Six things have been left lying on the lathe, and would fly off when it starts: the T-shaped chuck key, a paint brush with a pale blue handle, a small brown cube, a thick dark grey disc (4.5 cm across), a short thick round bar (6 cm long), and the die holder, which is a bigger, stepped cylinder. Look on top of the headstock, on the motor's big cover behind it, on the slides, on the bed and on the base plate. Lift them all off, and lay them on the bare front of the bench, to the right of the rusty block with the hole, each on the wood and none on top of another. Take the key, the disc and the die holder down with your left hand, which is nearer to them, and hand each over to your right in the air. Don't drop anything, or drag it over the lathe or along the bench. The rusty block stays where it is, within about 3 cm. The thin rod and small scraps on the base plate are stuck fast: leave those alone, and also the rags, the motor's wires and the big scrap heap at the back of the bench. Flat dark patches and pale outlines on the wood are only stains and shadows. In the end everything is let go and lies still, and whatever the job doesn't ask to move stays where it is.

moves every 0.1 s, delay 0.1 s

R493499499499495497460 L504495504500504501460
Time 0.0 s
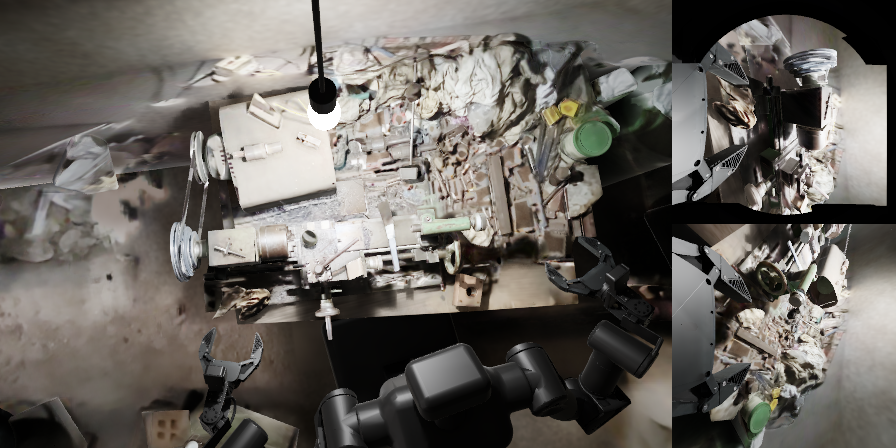C585 R647815267452559565580498560108e663820162 L436816214510557581599500488108e473812107

R485497499499490494460 L509491509499508503460
R467495497498478487460 L519480520498518507460
R452494495497468482460 L528471528497526509471
R439493494497458477460 L535464535495533513487
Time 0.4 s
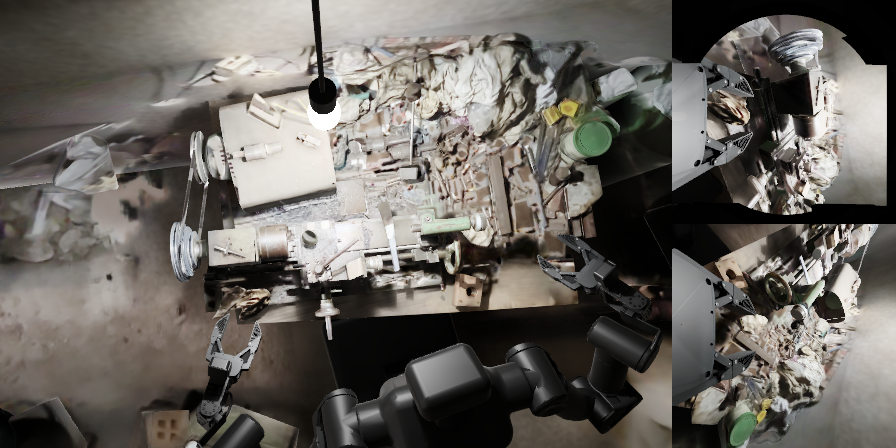C585 R638813267447567553564490576066e670814167 L442809220521560578595506470068e464807110

R432493494498453475470 L539462539495537515495
R429494493500451476483 L542464543494539518500
R430495492501450478495e522426580 L541468545493539520500
R431496491504450479500e507419581 L542478549491539524500
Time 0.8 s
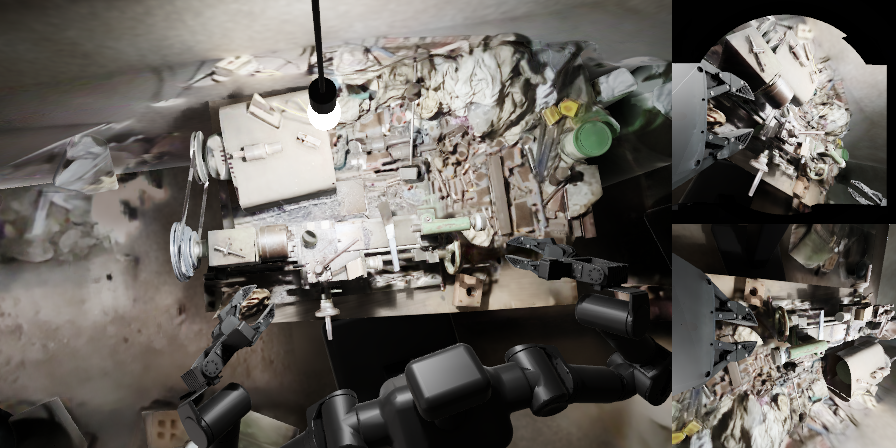C585 R610809264449585517498479598033e685791191 L458794236542572555563520425060e440785129

R432499491506450480500 L541487553490537525500
R431503490506451484500 L541500556488534526500
R432505492505453487500 L538508558488531528500
R434514493504454490500 L535519552488530529500
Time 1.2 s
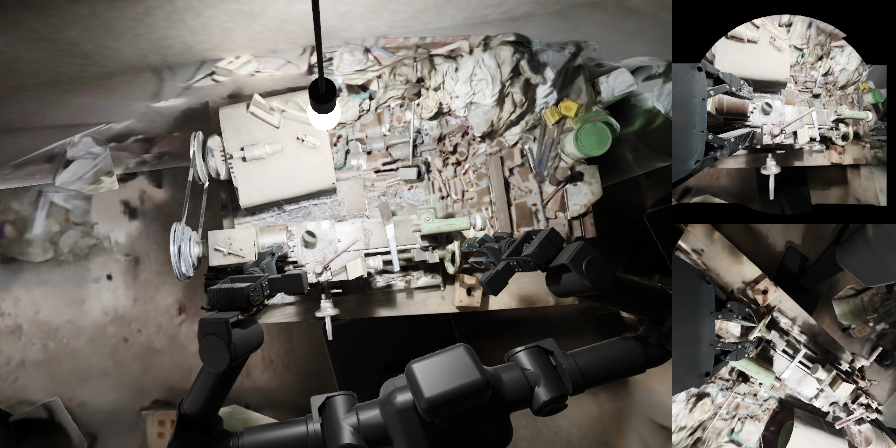C585 R581808260468594495430480569032e678758223 L475790258531592523509522403060e432755164

R434521496503455491500 L532525548488529530500
R436529499503457494500 L518537527489527528500
R435533501503458496500 L507545509489527525500
R452532500501470498500 L497543495491519517500
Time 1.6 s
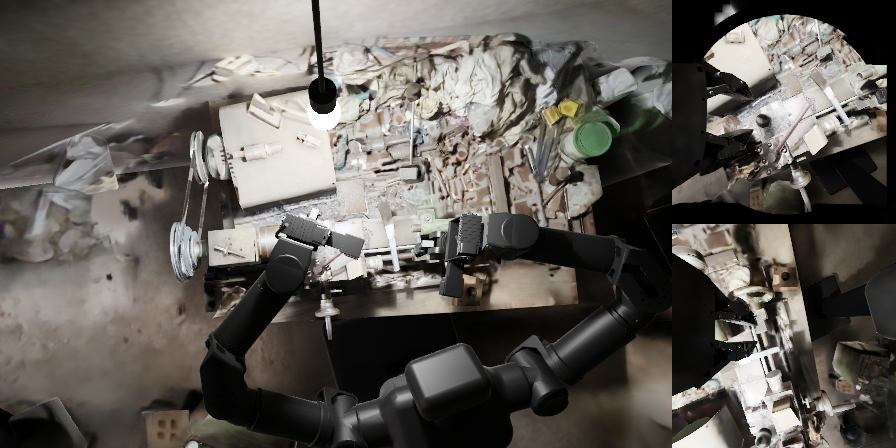C585 R555816259484598486402485511032e651740247 L484800273495600503463501407060e445740195

R465528499501480499500 L496538490493513511500e510494510
R483519499500490500500 L495525492496506505500e506492502
R492512497500497500500 L496512496499502503500
R498505500 L498503499
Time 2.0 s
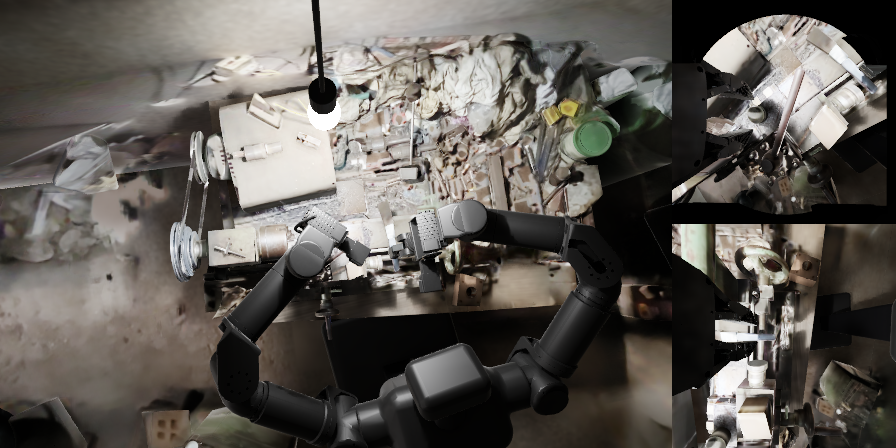C585 R543826259489598484402487486032e632743256 L483814270481598497449488415060e449739200

R499502499
hold
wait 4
R499506499 L500507499
R499511498 L499514499
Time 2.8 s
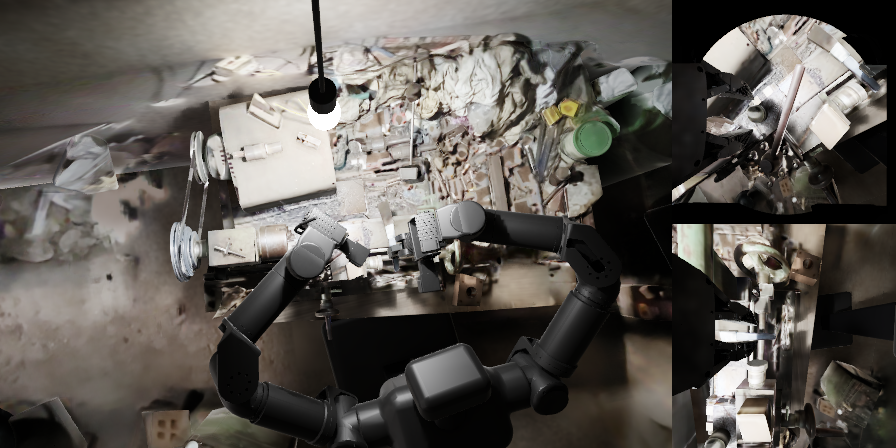C585 R542827259489598485402487486032e632744256 L483814270481598498449488415060e449739200

R499517496 L498521497
R498520496 L497525496
R499515496 L498519496
R500509498 L499511497e502498502
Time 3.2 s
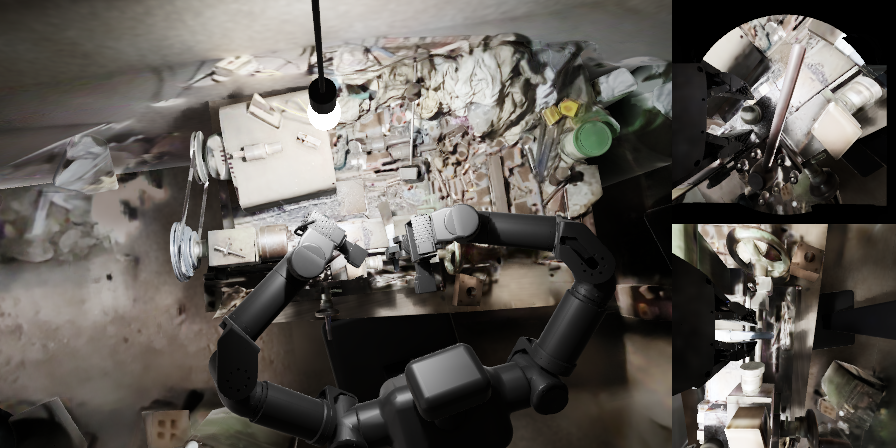C585 R541833258489598485402487486032e631746257 L482821270481598498449488415060e448741200

R500503500499499500468 L500504499499500500460e503495501
R501502500499499500468 L500501499499500501460
R501501500500500500477 L500500500500500500460
R501501500500500500483 L500501500500500500460
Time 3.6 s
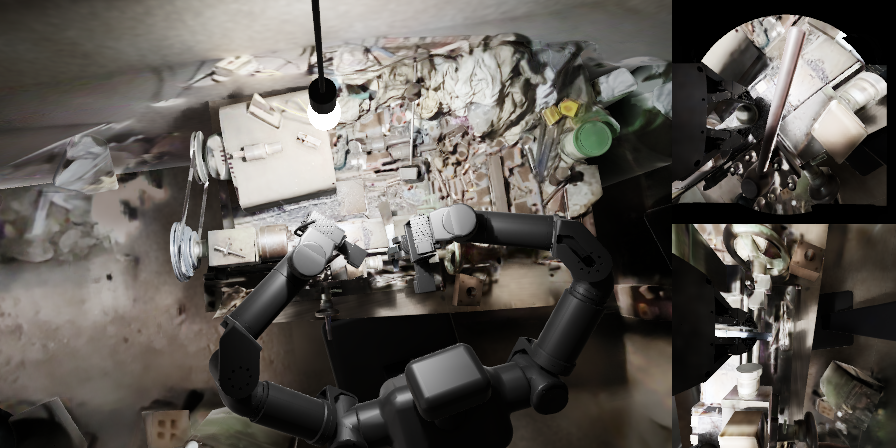C585 R541834257489598484402486485017e630746258 L482823269481598497449487415043e448741201

R501501500500500500483 L500500500500500500460
R501501500500500500483 L500500500500500500460
hold
R501498500 L501499500
R501495500
R502483502 L502495501
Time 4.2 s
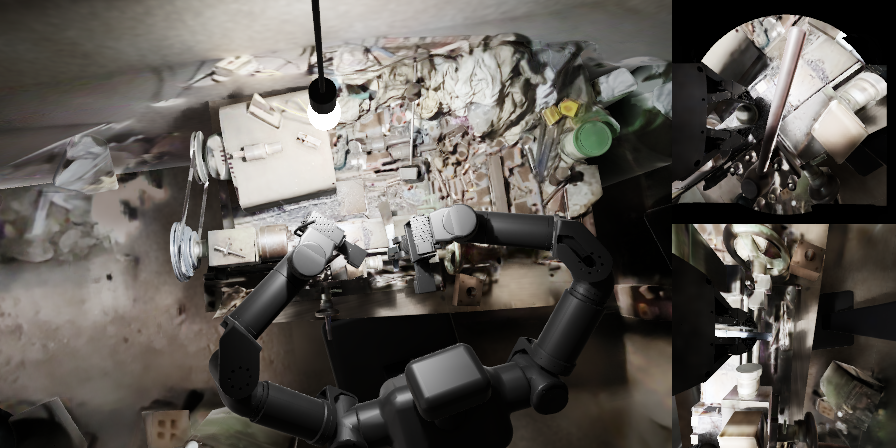C585 R541834257489598484402486485017e631746258 L482823269481598497449488415043e448741201

R502472503 L504491502
R503450506502501500490 L507483504
R506435507503502499490 L510477506501501499490
R509430504509506494490 L516467509502501495490
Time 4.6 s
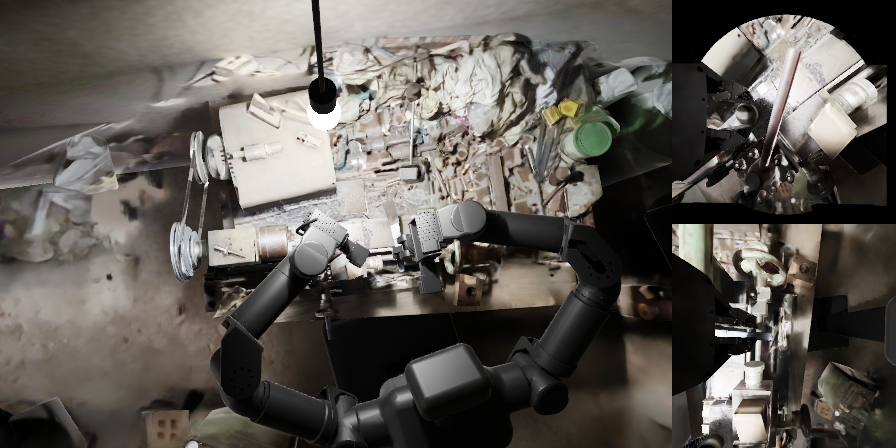C585 R544822257492598483402489486017e632741255 L483819270481598496449487415043e449739201

R514435498514510487490 L521460511503501491490
R526456487517517481490 L524456511505502488490
R538476483518524478490 L525457509506503487490e500489490
R555496481516527478490 L527459506506503485490e498490488
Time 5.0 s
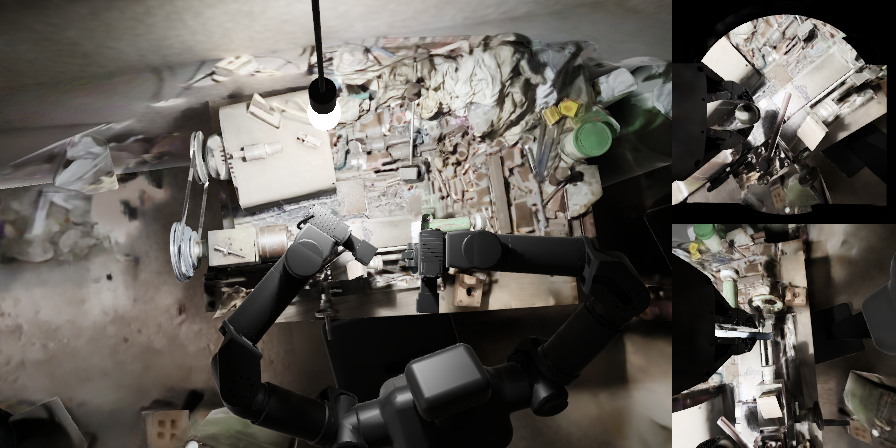C585 R553802256511599500401511508017e633725246 L492805273494600500446497416043e450736200

R563506483514528480490 L529459503506502485490
R567515486510525485490 L533464498506503484490
R566520488507522490490 L538468495506504483490
R564527490504520496490 L541478490505505483490
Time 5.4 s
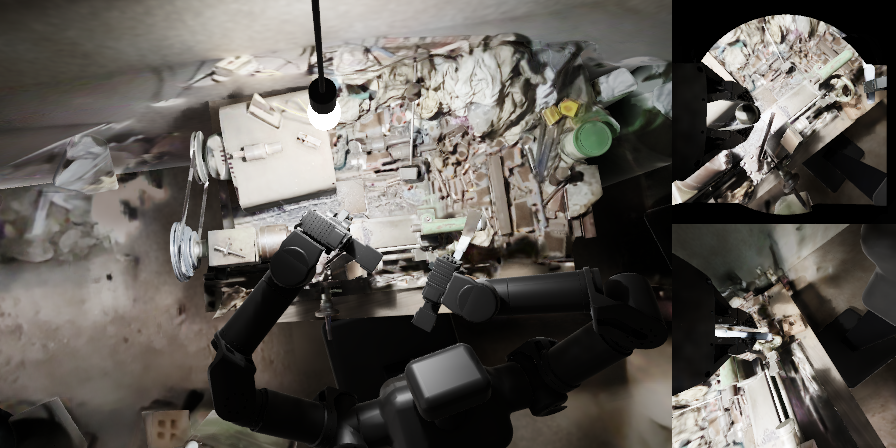C585 R578806249537593507417530547017e635715236 L505790273517598508444516418043e449734196

R561531490501517499490e540510489 L543485487504506483490
R559536490498516502490e550521489 L545496484502506484490
R557539491497516504490 L545502484502506485490
R552545488494517507490 L544507482501506485490
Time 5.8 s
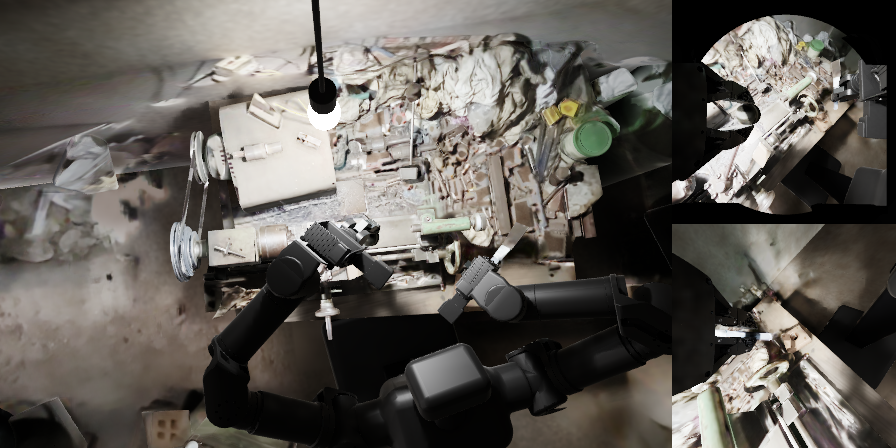C585 R603819247538592499431529566017e652721231 L524785268540591511445534424043e446737193

R547549486492517508490 L543509482501506485490
R539550482491516509490 L543512482501505486490
R531549478490516510490 L543513481501505486490
R525543477493517510490 L543514480500505486490
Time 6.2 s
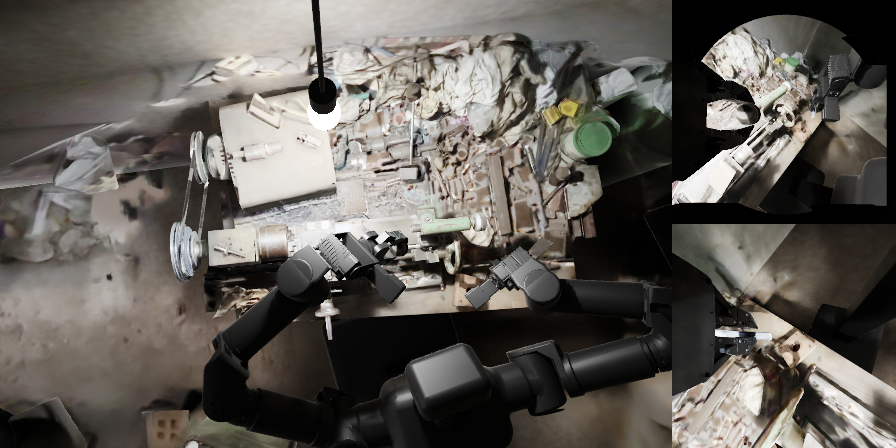C585 R620839241526595482443530577017e673737222 L542789262559580510448547429043e444742194

R523538479496519510490 L542515480499504486490
R522530477502522511490 L542515480500504486490
R524525475507524511490 L542515479500504487490
R520521472513526510490 L542516479499504487490
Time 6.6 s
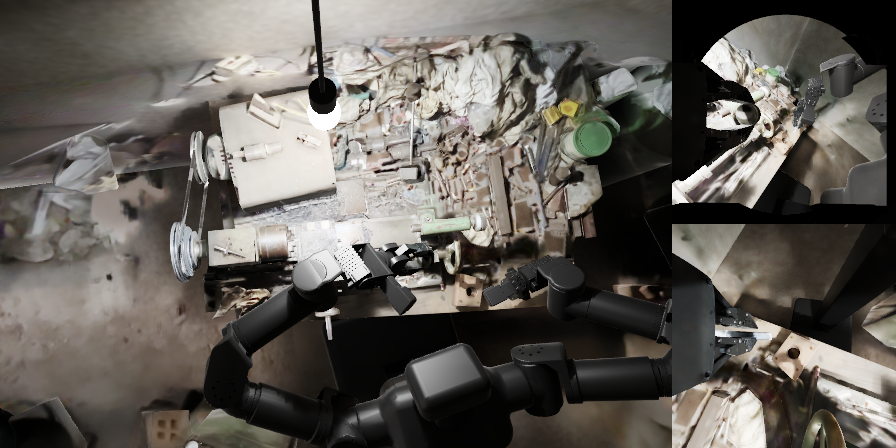C585 R628855233503597477461522589017e679737207 L559794255575566508455558432043e444748198

R516522469517528508490 L542516479499504487490e506524519
R509530474511519505490 L541517479498503487490
R504539481504510502490 L543515478498503487490
R500536490501504501490 L539515479499503488490
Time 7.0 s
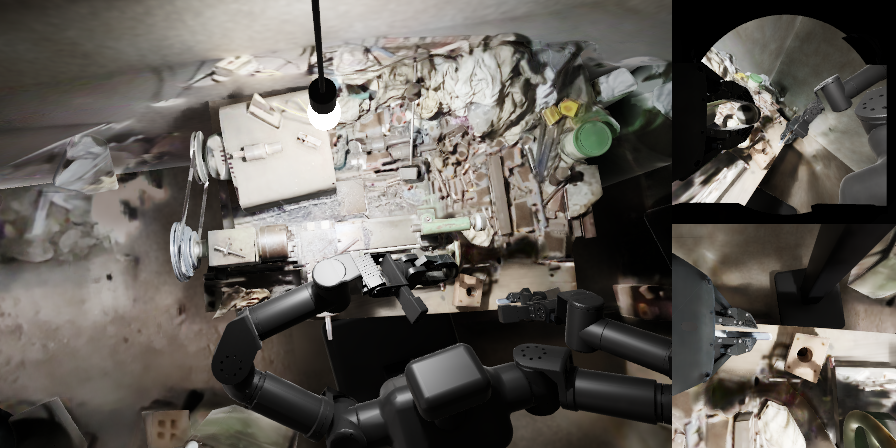C585 R634866224489599499489500599017e678729195 L576800248586551504465566434043e446756205

R498528493 L536515480499502489490
R499518498 L529512484498501491490
R499512499 L523509486498501493490
R499507500 L515506492499501495490
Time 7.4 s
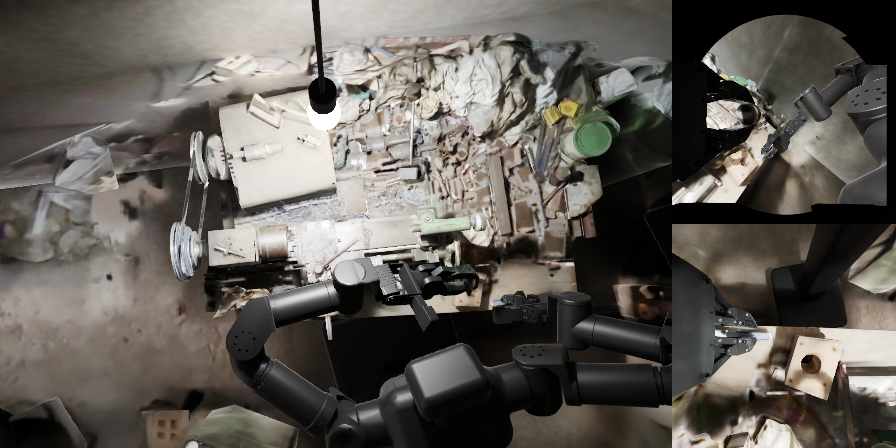C585 R633876222489599499491500600017e682740202 L590804242593537502473570434043e451763212

R500504501 L509505494499501497490
R500502501e499500505 L504502498
Re498498505
hold
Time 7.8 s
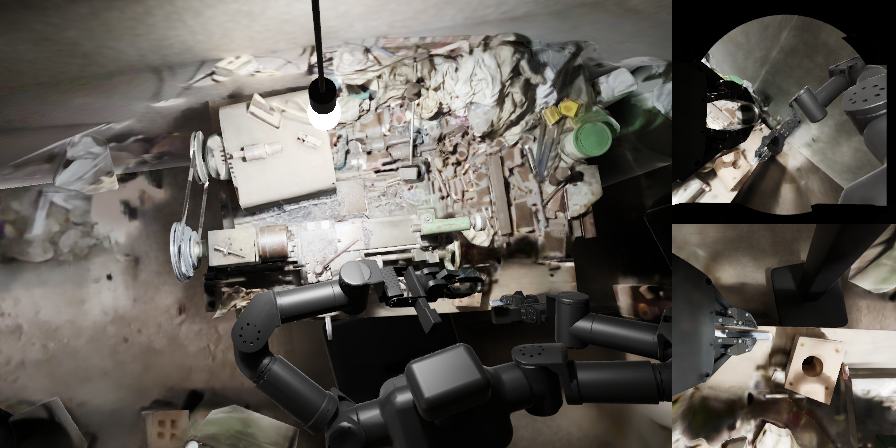C585 R633877222489599499491500600017e683741203 L593806240594534501475571434043e452766214

hold
hold
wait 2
R500499501500500500514
R500499501500500500512
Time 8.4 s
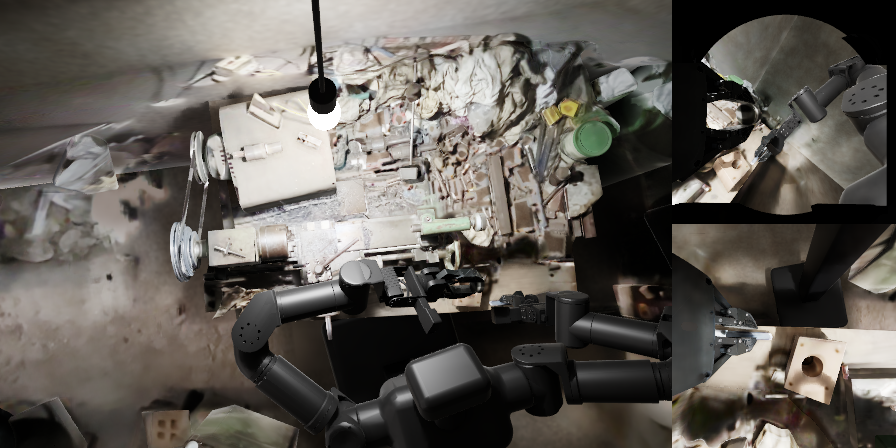C585 R633877222489599499491500600018e682741204 L593806240594534501475571434043e452767214

R501496501500500500510
R501494501
R498482503498502504500
R493470505495503508500
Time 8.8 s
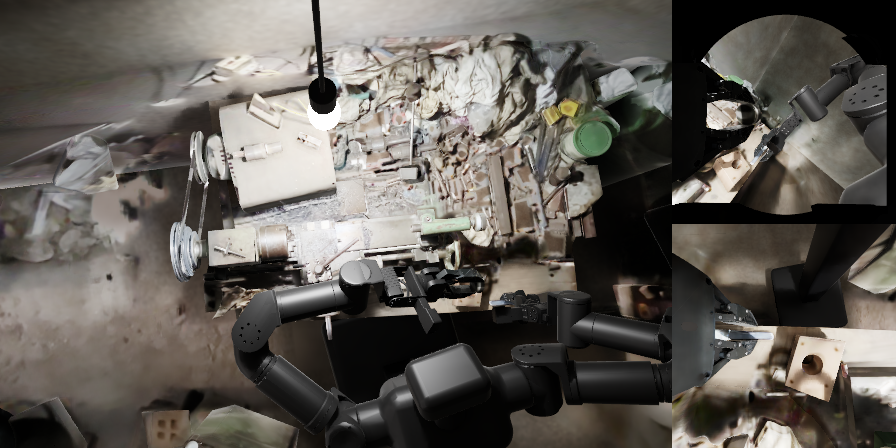C585 R633875222487599497491501600028e681738202 L593806240594534501475571434043e452767214

R488457515491509518540
R478449522487514528540
R480443527487516533533e497492482
R476440524488516536515e503503491
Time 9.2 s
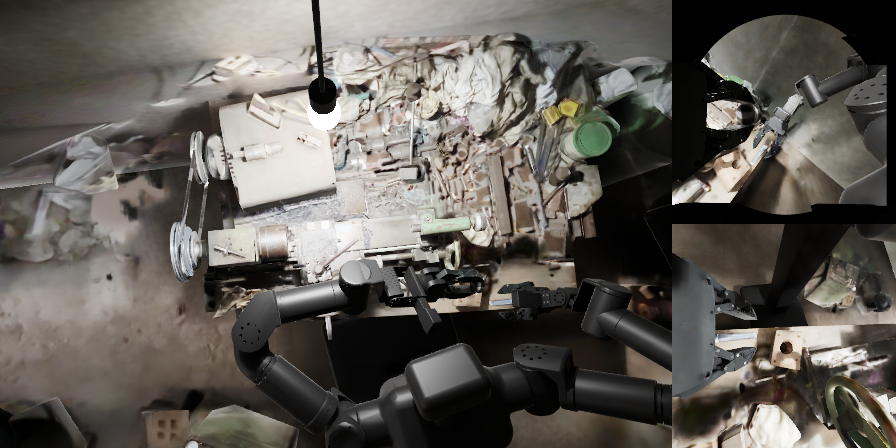C585 R623856226454587484502518598060e678729193 L593806240594534501475571434043e452767214

R478440520489515538506
R476440518490514540500
R476440517490514541500
R475439516490514543500
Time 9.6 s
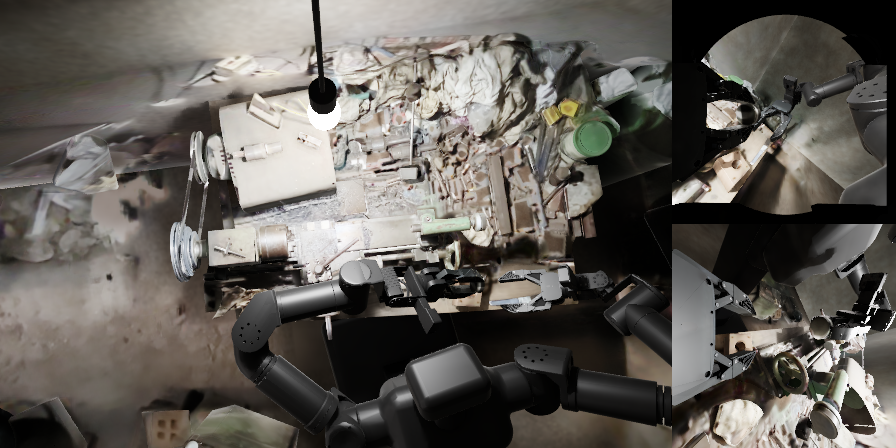C585 R612829234411545487506537593070e681734191 L593806240594534501475571434043e452767214

R471446513492511539500
R467453510493509534500
R464469505496505521500
R464485500498501509500
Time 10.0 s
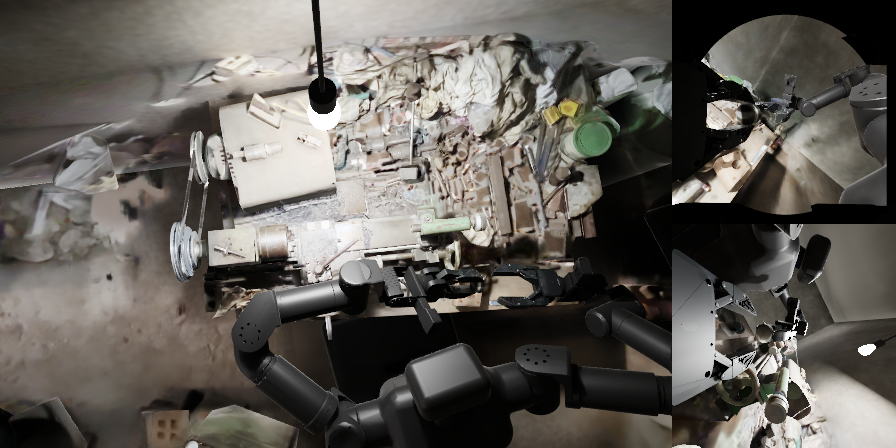C585 R600808240400495501498548588070e685744193 L593806240594534501475571434043e452767214

R473492499499499503500
R481495498
R490498499
R494499498
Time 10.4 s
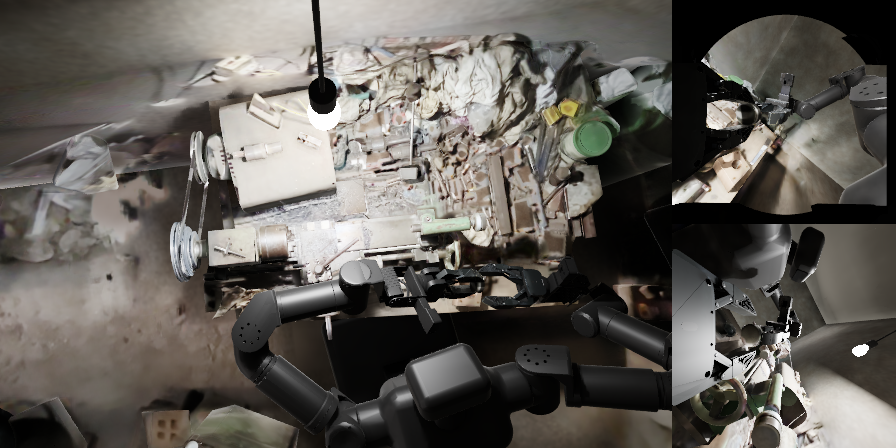C585 R591805240401490501496549587070e686748195 L593806240594534501475571434043e452767214

R497500499500500501460
R497500499500500501460
R498500499500500500460
R499500499500500500460
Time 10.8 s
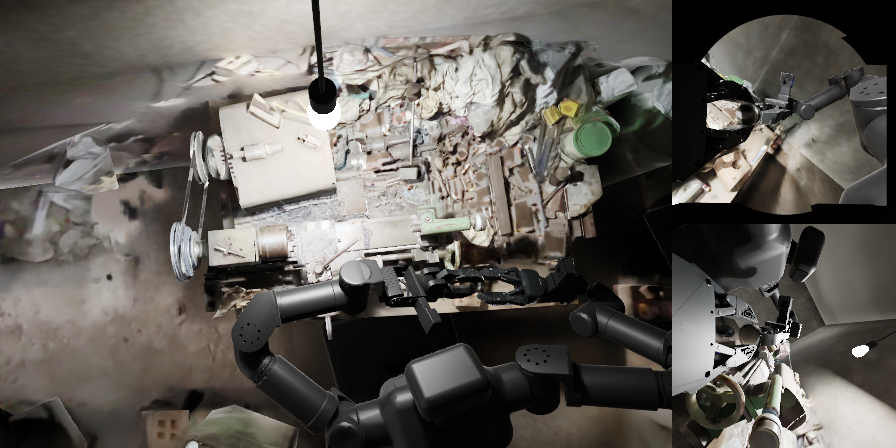C585 R590805240401489501496549587045e686748196 L593806240594534501475571434043e452767214

R499500499500500500460
R499500499500500500460
L500500500500500500518
L500499500500500500518
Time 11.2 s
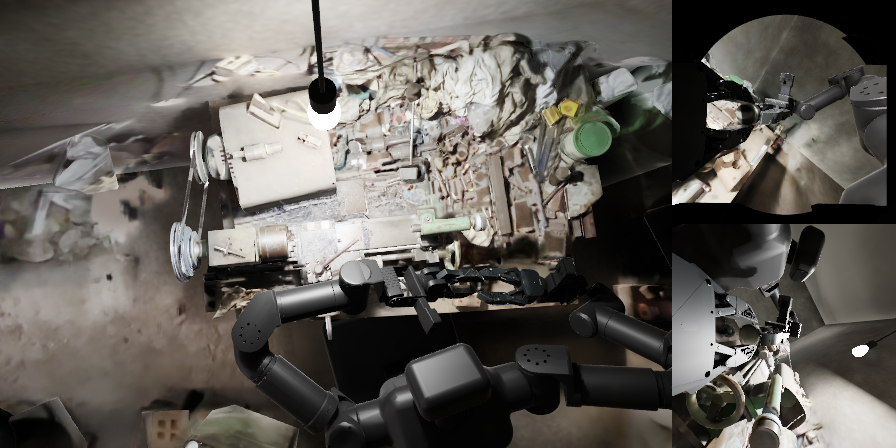C585 R590805240401489501496549587045e686748196 L593806240594534501475571434043e452767214

R502501499 L496498500500500500516
R505502499 L492497500500500500507
R514507499501500496490 L480494500
R523512500501500493490 L471491500
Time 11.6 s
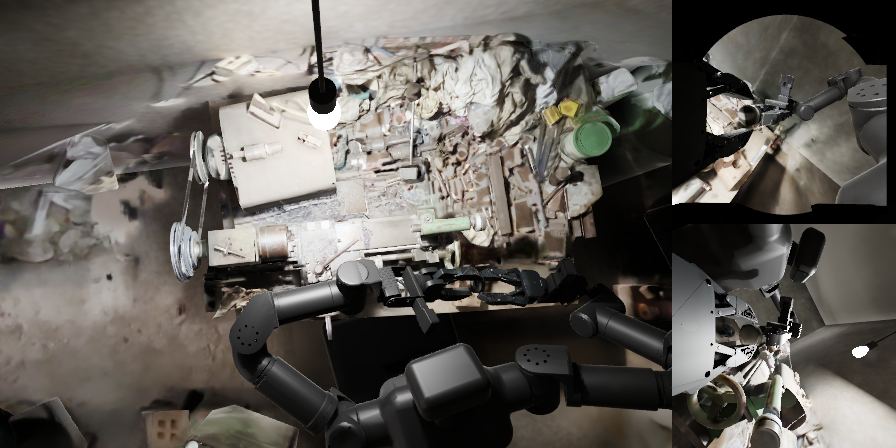C585 R591805240401490501496549587045e686747195 L591804239594533501476571434059e450766212

R539527498503499478490 L462488502
R551539495506499465490 L457486501
R558542496508497459490 L460487502
R558542495506495458490 L466489502
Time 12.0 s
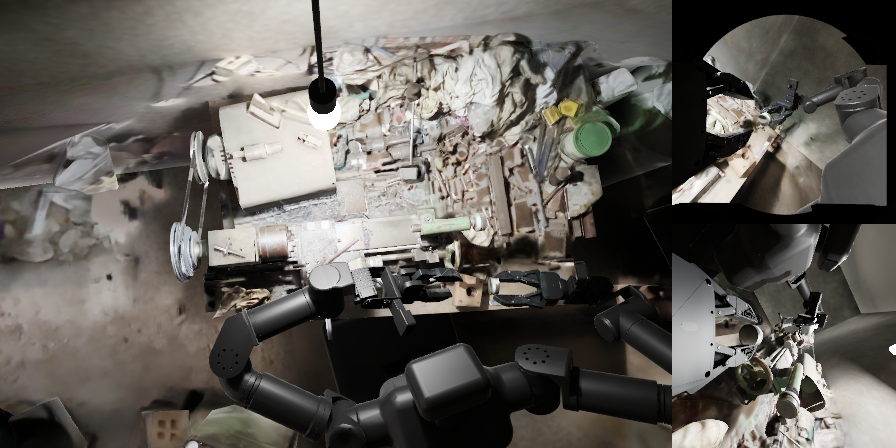C585 R607818238403525499510542590045e682735189 L576799239594534501475571434059e441765200

R559541497506492459490 L477493501
R558540496506490460490 L485496502
R558540496506488462490e478473510 L493499501
R557538495505485464490e481478515 L497500502
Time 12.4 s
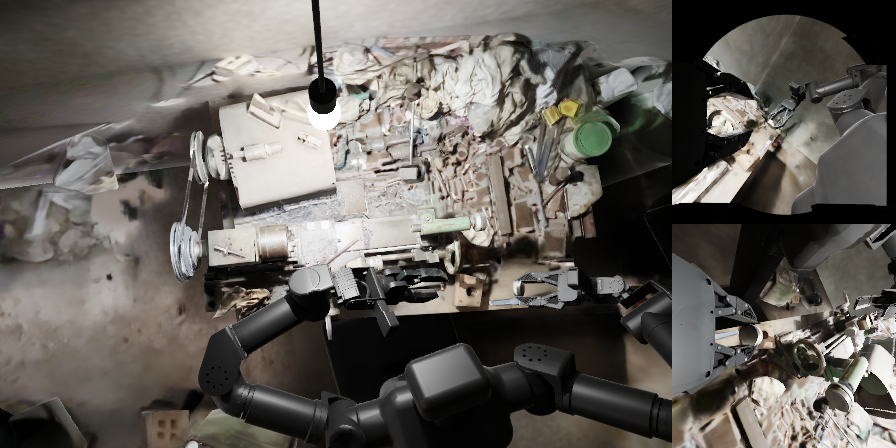C585 R631836236434575494518524595045e673721186 L568796239594533501476571434059e437765193

R557538493505482466490
R555537493507481470490
R556536492508479474490
R556535490507477477490
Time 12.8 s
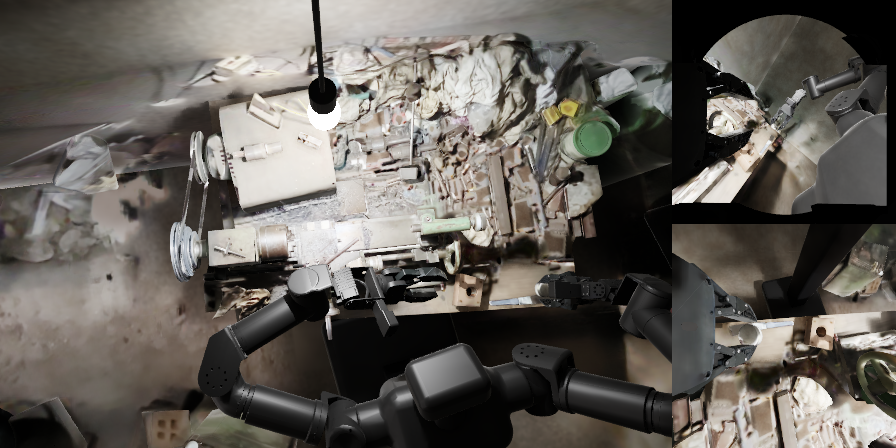C585 R655852234478597492500508600045e668716192 L568796239594533501476571434059e437765192

R556535488507475482490
R556535486507474486490
R545535487505481490490
R532535488503487494490
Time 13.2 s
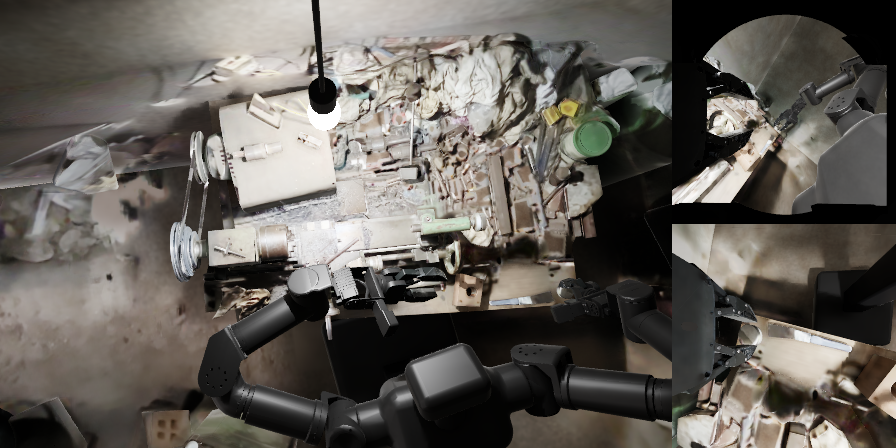C585 R678866232505600503464499593045e671721198 L567796239594534501475571434059e437765192

R515531492501494498490
R507526493
R500518497
R500513498
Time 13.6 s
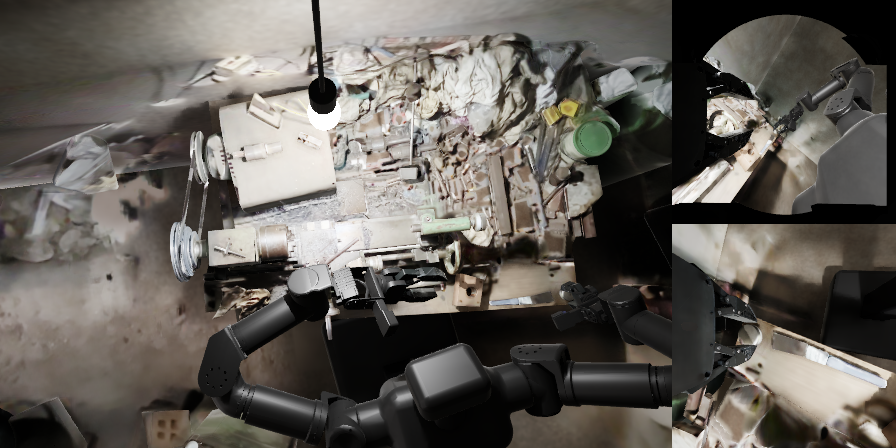C585 R684877229508600506457498590045e676729202 L567796239594534501475571434059e437765192

R501507499
R502504498
R502502498
R502502498
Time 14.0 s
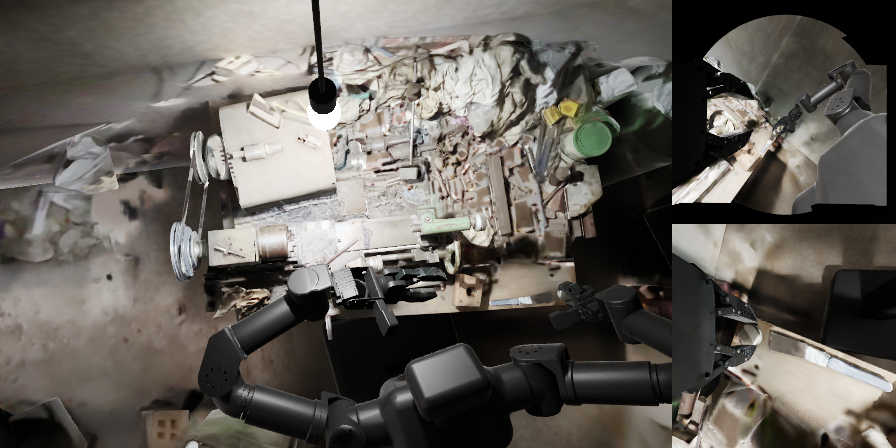C585 R683879229508600506457498590045e678731203 L567796239594534501475571434059e437764192

R502502498
R502502498
R502502498
R502502498
R502502498
R502502498
R502501498500499499514 L494499504499501504496
R502501498500499499512 L488499508498502507500
R501498497499500500510 L473495520496503516500
R500495498 L461492527494504524500
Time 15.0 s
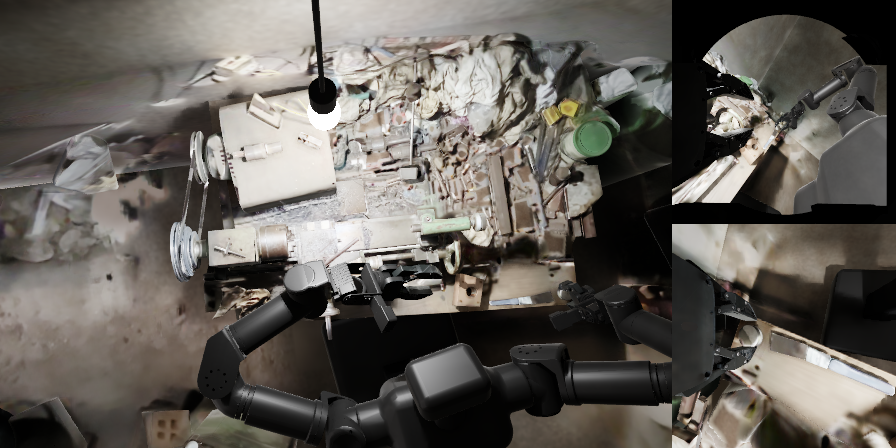C585 R684879229508600506456498590053e677731203 L563797241591542497467565431057e438761193

R498482503 L450485537494500530500
R495471509 L443484538493498534500
R480464527498500501500 L439482536494493535500
R468463541496499503500 L438483533496489535500
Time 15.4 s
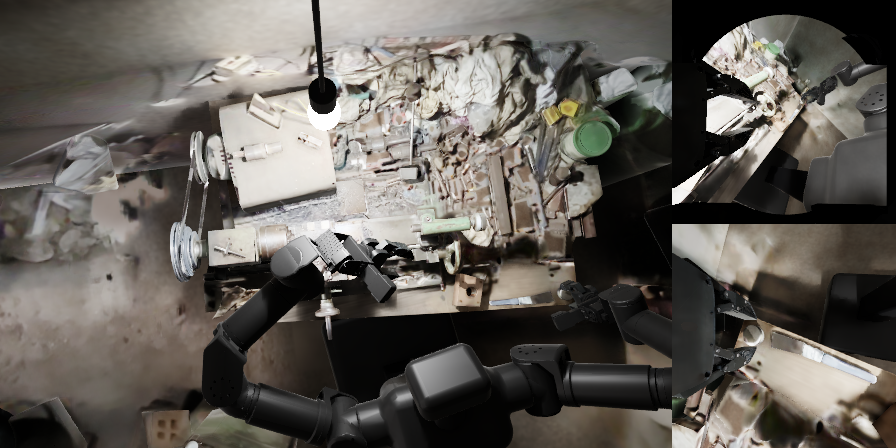C585 R681872230507600503457501590055e675726201 L540794253563577489444534425056e443747196

R458463553498498503500 L435485527499486533500
R459465554498498502500 L434487524501484532500
R455467554498498503500 L432490519503484528500
R455468555499498502500e499504516 L432493515505485526500
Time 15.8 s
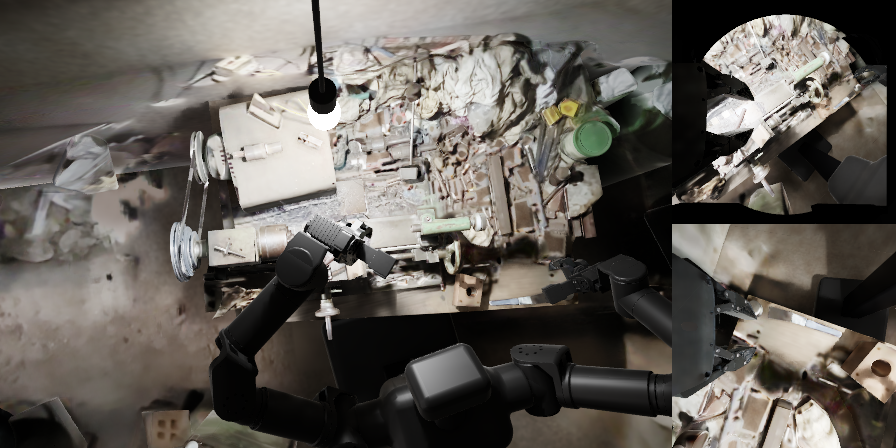C585 R665858247504600495457506590055e672722202 L513789264522597495451507413056e449733196

R454470555500498502500e500507520 L429495512506487521500
R454472552500498502500 L430496509507489518500
R452473551501499503500 L429497505507491514500
R451472550501500504500 L430496501507494512500
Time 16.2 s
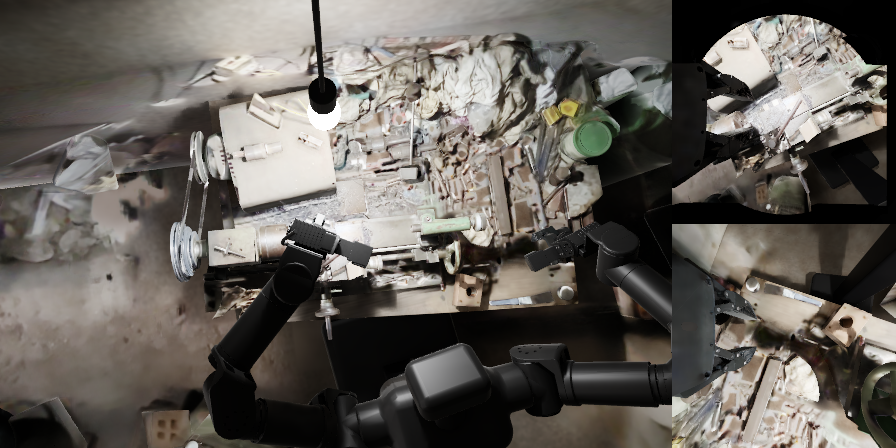C585 R647846268501600493456506590055e672726209 L483787269492600506466503406056e448729189

R449472549502502507500 L429494497505496508500
R449473548504504509500 L431493494503498505500e486507472
R448475546505505510500e500521524 L431490489500498503500e490505478
R447476544505505511500e496517525 L431487485496497503500
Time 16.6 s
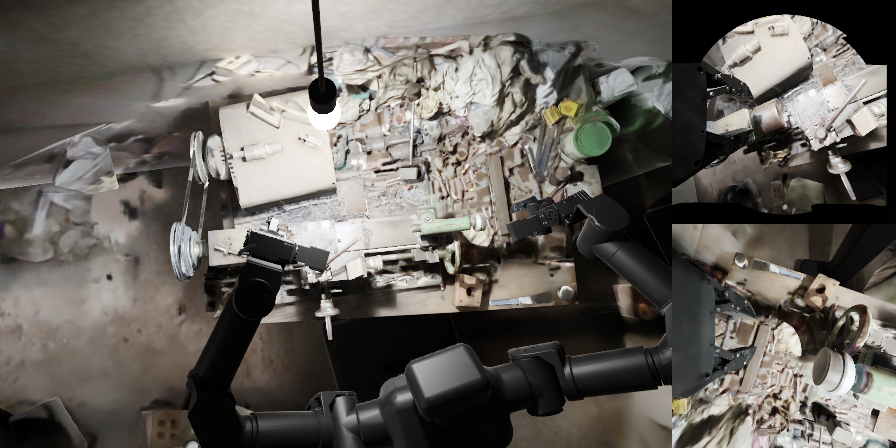C585 R627835287490599497460499592055e672732219 L455785267481598510470504405056e442733179

R444477541505505512500 L446492486495497502500
R444478541505505512500 L461498489494497502500
R442481536504506511500 L480504494496499501500e504493500
R440483533502507511500 L492508499e505491499
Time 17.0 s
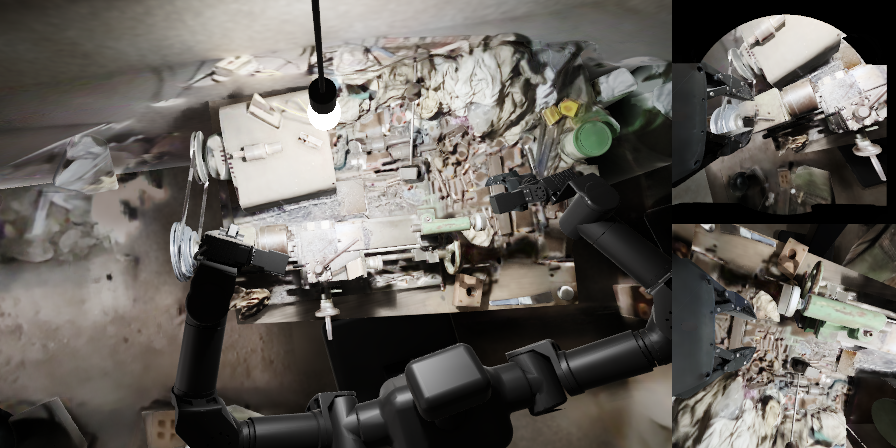C585 R605825304473596506470486594055e667735230 L435782262478598503473497404056e440734176

R437484528501507511500e472500529 L497503499
R435486526500507511500e471503528
R432488520498507511500
R431488519498507510500 Le507489499
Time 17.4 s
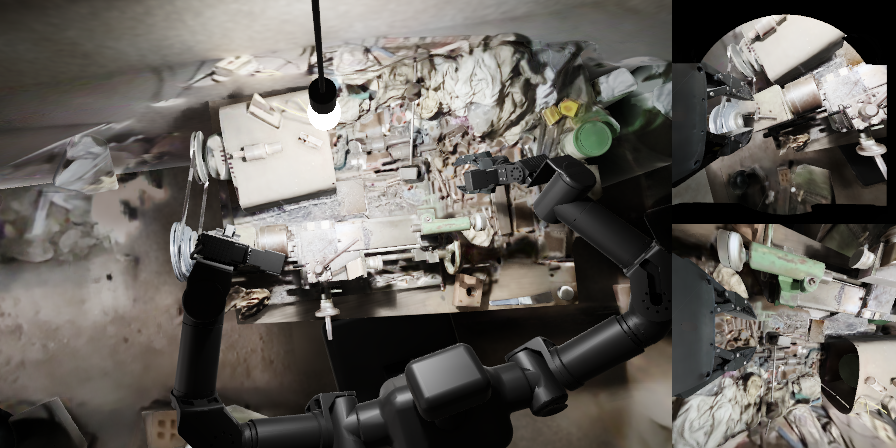C585 R579818316458590511484481597055e655735240 L434784261478598502474496404056e442732176

R431488516498508510500 Le508486499
R430489515498508511500 L498499499
R430489513497508511500
R430489512497508511500
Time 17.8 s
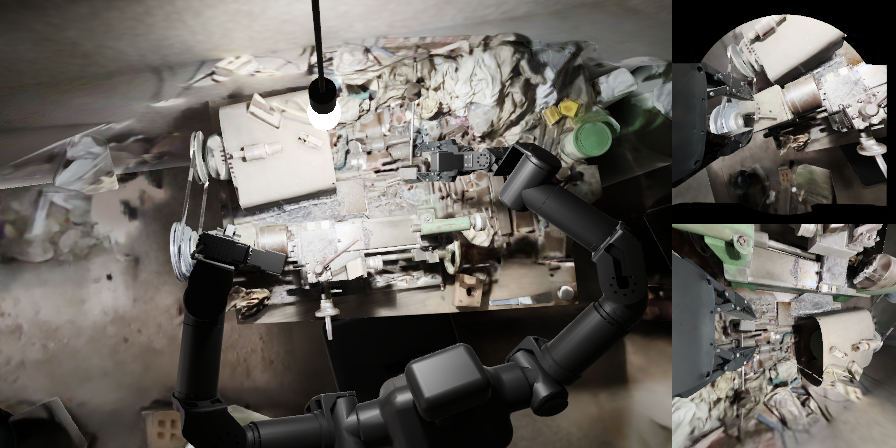C585 R551812323445582515500482598055e641735249 L434784262478597502473496404056e443729176

R429488510497508511500e462515519 Le508488499
R429488509497509511500e461518517 Le509486499
R426488507496510513500 L498498499
R426488506496510513500
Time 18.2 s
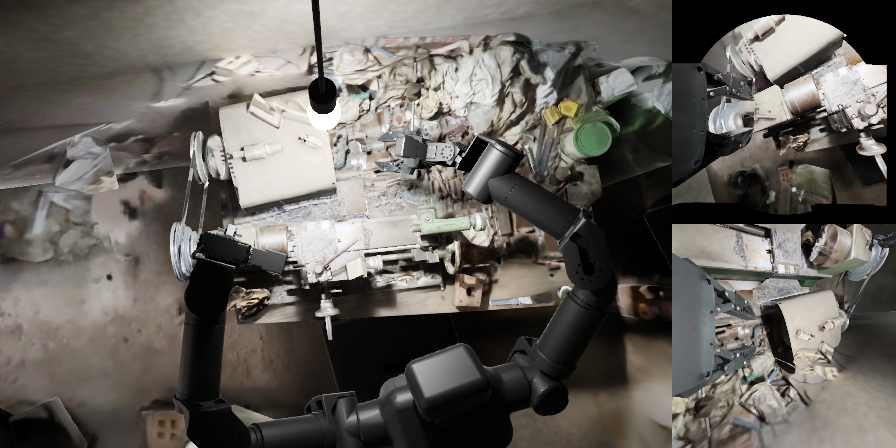C585 R524806329434573520516487598055e625740256 L434784262478597502473496404056e445727175

R429489506496510513500
R429490506496510513500
R443496504497508509500 Le508489500
R457502502498505506500 Le509488500
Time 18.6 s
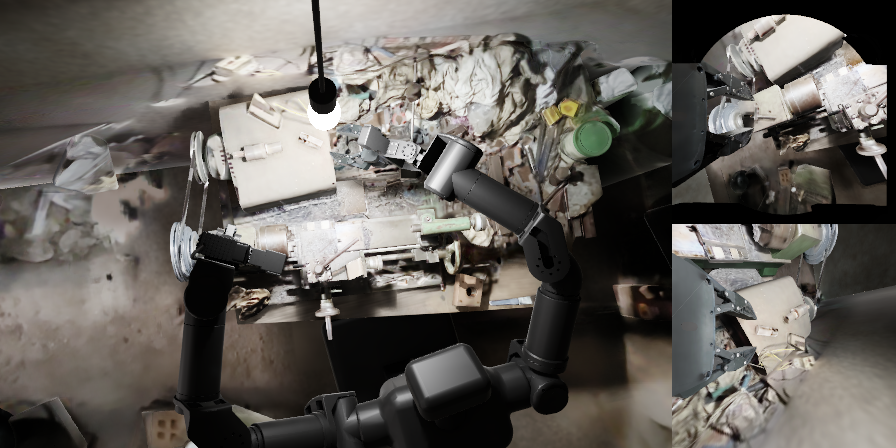C585 R496801332426561528533496594055e608746259 L434784262478598502473496404056e445726175

R477506502498503503500e483516502 L498499499
R490508500e492513502
R496505499
R497502498
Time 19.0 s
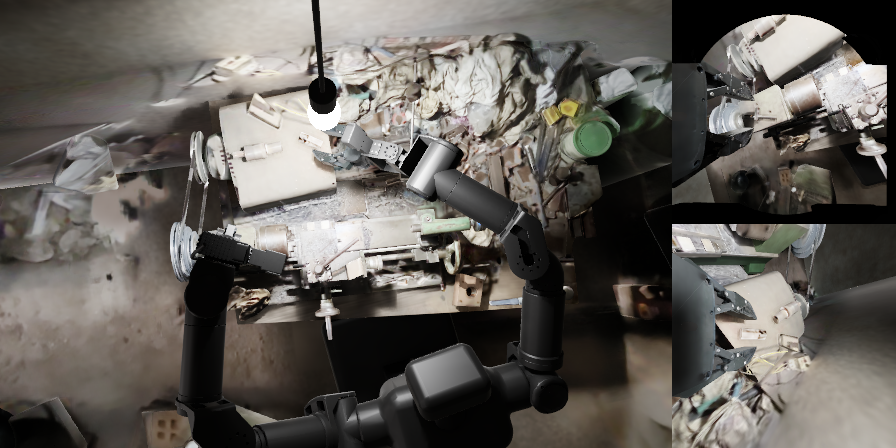C585 R488802333425559530537500593055e601751260 L434784262478597502473496404056e447724175

R498501498
R498502498
R498502498
R498501498
